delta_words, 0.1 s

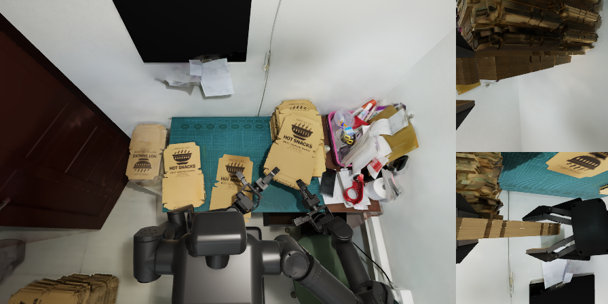R 335 1038 230, -45 1 89, 0 -100 1, 21. L 226 1027 290, 74 -13 66, -7 -99 -11, 51. Camera 1237, -1 93 36, 100 1 0

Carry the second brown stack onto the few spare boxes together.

R left 1 up 1 tipaway 0 close 21 L down 6 tipnear 1 tipleft 1 open 6
